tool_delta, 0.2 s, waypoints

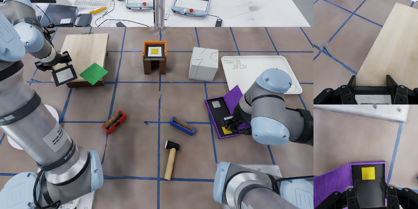R 313 656 267, 0 100 0, -98 0 -18, 44. L -483 601 559, -24 88 41, 87 0 50, 62. Camera 725, -1 87 49, 100 1 0

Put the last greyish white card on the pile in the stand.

R501500499500500500499 L492500490500500500497
